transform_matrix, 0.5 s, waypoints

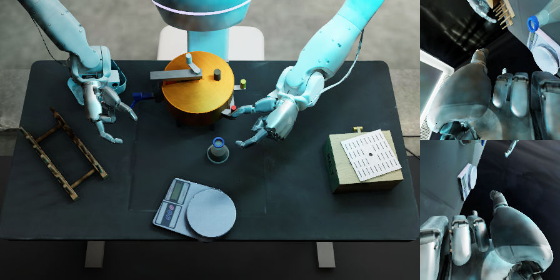R 433 -211 135, 46 83 -32, -70 56 45, 61, tips -55 -63 201, -52 -138 202, -24 -78 97, -3 -79 92, 16 -86 82. L 465 89 179, 6 -96 -27, 97 12 -20, 63, tips -52 64 197, -52 140 197, -24 80 99, -4 81 93, 15 86 83. Camera 988 7 1223, -43 1 -91, 2 100 0
right matrix: -0.551 -0.699 0.455 0.433 -0.019 0.556 0.831 -0.211 -0.834 0.449 -0.319 0.135; gripper: 0.061; thumb: -0.055 -0.063 0.201; index: -0.052 -0.138 0.202; middle: -0.024 -0.078 0.097; ring: -0.003 -0.079 0.092; little: 0.016 -0.086 0.082
left matrix: -0.227 0.972 0.060 0.465 0.245 0.117 -0.962 0.089 -0.943 -0.203 -0.265 0.179; gripper: 0.063; thumb: -0.052 0.064 0.197; index: -0.052 0.140 0.197; middle: -0.024 0.080 0.099; ring: -0.004 0.081 0.093; little: 0.015 0.086 0.083

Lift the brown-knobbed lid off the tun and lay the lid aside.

right matrix: -0.642 -0.635 0.429 0.328 -0.243 0.700 0.672 -0.318 -0.727 0.327 -0.604 0.106; gripper: 0.034; thumb: -0.048 -0.075 0.199; index: -0.046 -0.121 0.201
left matrix: 0.193 0.944 -0.266 0.351 0.629 -0.327 -0.705 0.066 -0.753 -0.032 -0.657 0.204; gripper: 0.041; thumb: -0.047 0.074 0.196; index: -0.047 0.125 0.196
